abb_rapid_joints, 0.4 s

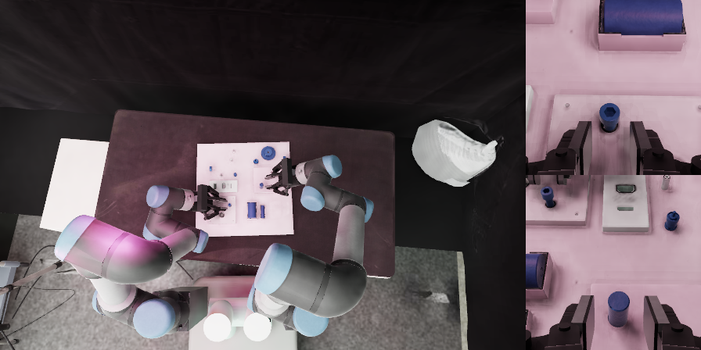R joints -203 -78 123 -113 -49 -122, 471 -127 96, -1 71 -71, 100 2 1, 28. L joints -203 -67 141 -186 -130 58, 395 58 43, 2 -71 -71, -100 -2 0, 22. Camera 140 -86 1445, 26 -1 -97, -1 -100 1
T_ROB_R: MoveAbsJ [-202.5,-78.4,122.9,-112.6,-49.5,-122.2], vmax, fine, tool0;
T_ROB_R: g_MoveTo 28.1;
T_ROB_L: MoveAbsJ [-202.6,-66.7,141.0,-186.2,-130.4,57.9], vmax, fine, tool0;
T_ROB_L: g_MoveTo 22.2;

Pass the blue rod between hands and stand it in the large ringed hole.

T_ROB_R: MoveAbsJ [-200.6,-73.8,125.1,-120.6,-48.8,-119.8], vmax, fine, tool0;
T_ROB_R: g_MoveTo 27.9;
T_ROB_L: MoveAbsJ [-204.4,-73.6,135.3,-175.0,-129.7,55.8], vmax, fine, tool0;
T_ROB_L: g_MoveTo 34.1;
